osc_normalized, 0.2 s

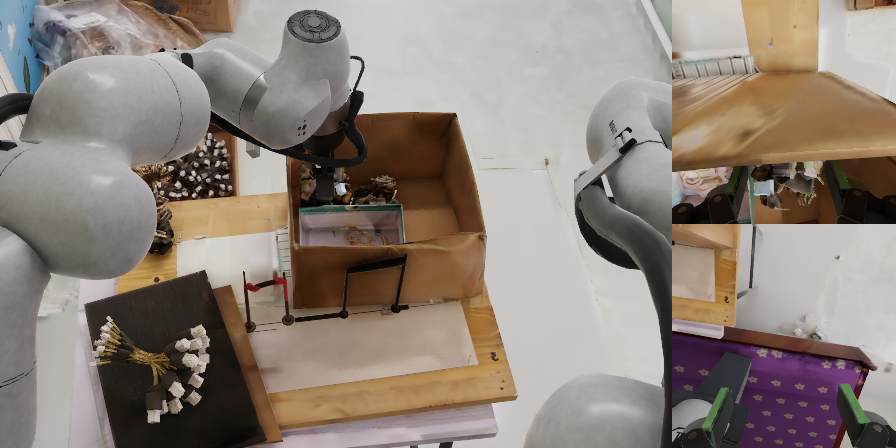R 372 -442 292, 2 3 -100, 30 -95 -2, 85. L 642 -39 103, 9 -2 -100, 99 7 9, 66. Camera -183 -49 1120, 58 -1 -81, -1 -100 0

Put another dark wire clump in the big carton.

[-0.002, 0.000, 0.001, 0.000, 0.000, 0.000, -0.99, -0.001, 0.003, -0.013, 0.003, 0.005, -0.003, 0.38]
